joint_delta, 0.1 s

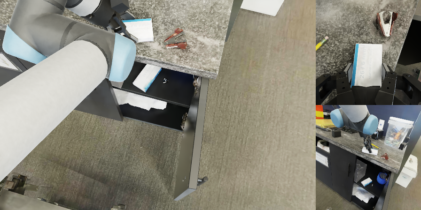R joints -187 -44 83 -147 -113 57, 772 -55 409, 23 -43 -88, -92 -39 -5, 52. Camera 379 -224 1075, 31 8 -95, 25 -97 0

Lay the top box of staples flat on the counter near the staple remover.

R499503498495500500482
